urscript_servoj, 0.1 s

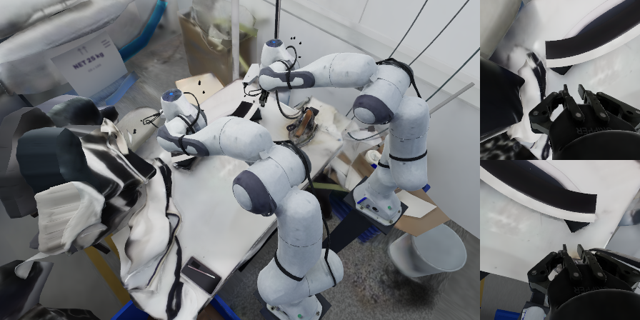R joints 42 24 -38 -101 16 124 150, 659 -221 219, 8 0 -100, 44 -90 4, 31. L joints -25 25 23 -96 -13 124 -148, 689 244 219, 11 -2 -99, -49 -87 -3, 31. Camera 17 525 1139, 42 -38 -83, -67 -74 0
servoj([0.7267, 0.4261, -0.6714, -1.7574, 0.2856, 2.1562, 2.6212]) # right
rq_move(165) # right
servoj([-0.4294, 0.4413, 0.4084, -1.6679, -0.2327, 2.1666, -2.5856]) # left
rq_move(164) # left

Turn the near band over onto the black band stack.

halt
